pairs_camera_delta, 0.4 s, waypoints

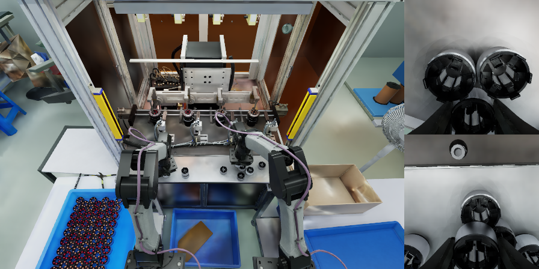R 175 136 973, 1 52 86, 100 0 -1, 34. L -174 181 963, -8 52 85, 91 -32 28, 34. Camera 876, 0 -64 -77

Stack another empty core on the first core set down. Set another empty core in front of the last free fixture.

R: position x=-8 y=-27 z=-43 rotation rx=+0.2 ry=+0.0 rz=+0.1 grip=-8 | L: position x=-10 y=-29 z=-42 rotation rx=-0.5 ry=+2.2 rz=+2.6 grip=-11
